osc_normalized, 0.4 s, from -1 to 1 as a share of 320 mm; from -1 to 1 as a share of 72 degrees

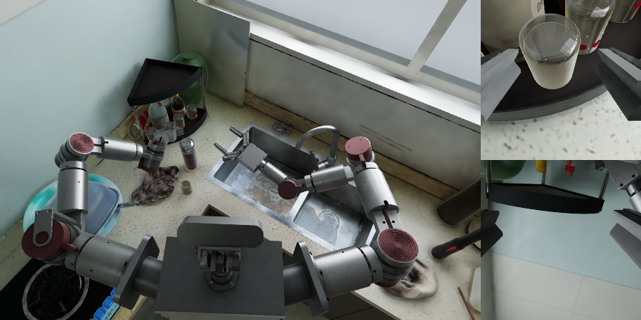R 528 49 254, 62 78 5, -77 62 -18, 82. L 681 310 83, 74 9 -67, 13 -99 1, 61. Camera -192 -30 1200, 54 0 -84, 4 -100 2

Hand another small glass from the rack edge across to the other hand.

[0.000, 0.000, 0.000, 0.000, 0.000, 0.000, -1.00, 0.052, 0.005, -0.039, 0.000, 0.000, 0.000, -0.46]
